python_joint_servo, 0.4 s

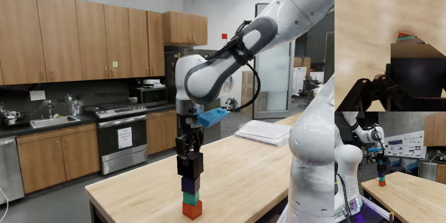R joints 3 -31 7 -160 3 131 5, 343 49 205, -2 -3 -100, -4 100 -3, 67. Camera -61 650 521, 63 -75 -20, -77 -64 -3
arm.servo_j([0.047, -0.535, 0.117, -2.796, 0.047, 2.278, 0.082])
arm.gripper.move(0.067)

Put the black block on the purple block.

arm.servo_j([0.059, -0.590, 0.108, -2.826, 0.076, 2.271, 0.047])
arm.gripper.move(0.027)
